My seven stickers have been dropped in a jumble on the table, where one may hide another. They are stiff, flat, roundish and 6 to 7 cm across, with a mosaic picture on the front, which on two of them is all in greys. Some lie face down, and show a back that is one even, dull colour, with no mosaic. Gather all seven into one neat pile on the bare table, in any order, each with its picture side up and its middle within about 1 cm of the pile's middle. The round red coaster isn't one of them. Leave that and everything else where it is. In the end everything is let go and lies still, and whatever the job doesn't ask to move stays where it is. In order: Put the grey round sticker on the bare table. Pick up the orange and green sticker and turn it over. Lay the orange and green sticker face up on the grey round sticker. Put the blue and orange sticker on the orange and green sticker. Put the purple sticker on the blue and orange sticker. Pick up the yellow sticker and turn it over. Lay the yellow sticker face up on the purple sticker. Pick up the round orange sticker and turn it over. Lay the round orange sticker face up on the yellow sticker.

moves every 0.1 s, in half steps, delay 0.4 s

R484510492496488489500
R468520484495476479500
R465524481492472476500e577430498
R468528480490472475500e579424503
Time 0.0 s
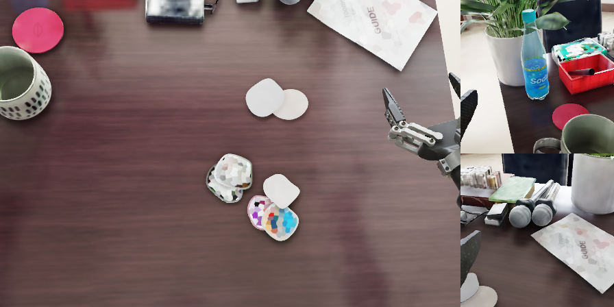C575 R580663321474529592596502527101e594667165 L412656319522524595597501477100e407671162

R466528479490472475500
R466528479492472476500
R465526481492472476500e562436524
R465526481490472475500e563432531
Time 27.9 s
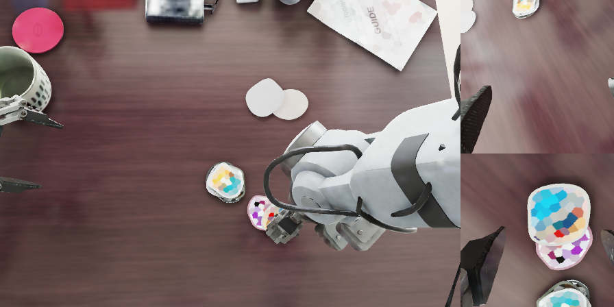C575 R540708276499600500431499427071e576549270 L455679291569572501467533412083e358613214

hold
hold
hold
hold
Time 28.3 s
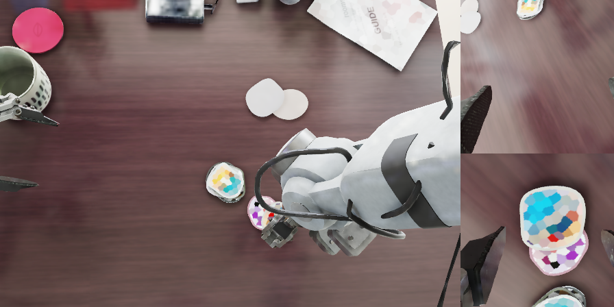C575 R539709275500600500431500427071e576551272 L454678291570571502468534411083e358613213

hold
hold
R500512500
R500522500
R502526501
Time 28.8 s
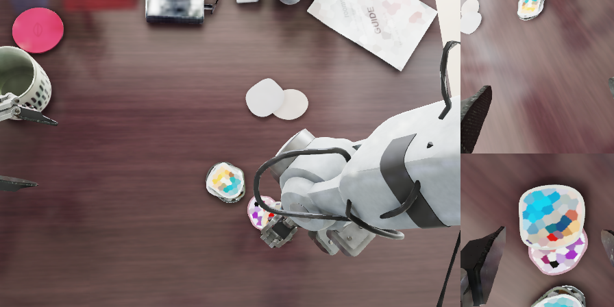C575 R539709275500600500431500427071e575552273 L454678291570571502469534411083e358613213

R502520505e513528520
R503516504e517528515
R498516504500500500500
R498516504
R498516504
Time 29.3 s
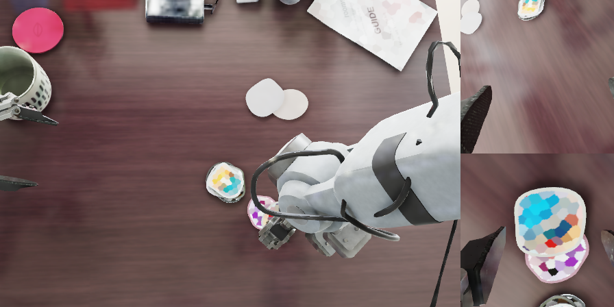C575 R539713275500600500431500427071e575555276 L454678291570571502469534411083e358613213

R500510504
R501504503e512512504
R500500504e513508502
hold
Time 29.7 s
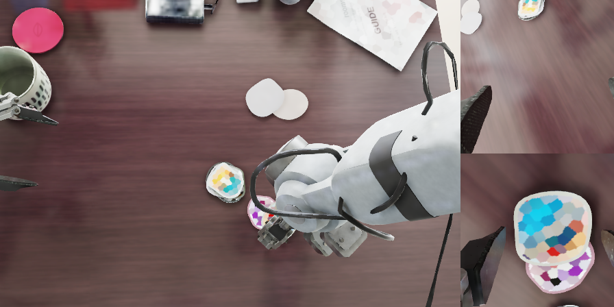C575 R539716275500600500431500427071e577558278 L454678291570571502469534411083e358613213

hold
hold
hold
hold
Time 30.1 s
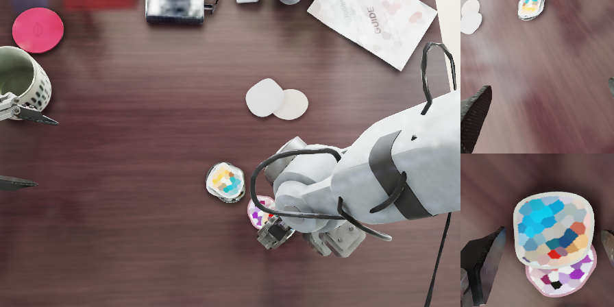C575 R539717275500600500431500427071e578560279 L454678291570571502469534411083e358613213

hold
R500500500501500498480
R500502500501500498480
R499500497498500499485
R500500500500500500495
R500500500500500500495
R500500500500500500495
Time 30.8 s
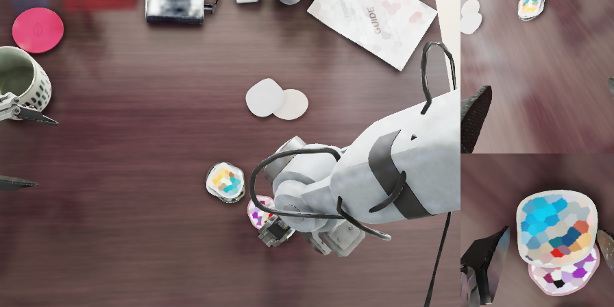C575 R539717276501600500432501427056e578560279 L454678291570571502469534411083e358613213

R500500500500500500505
hold
R491474505500500500490
R483448512
R460450532
R446466542
R441474547e479498507
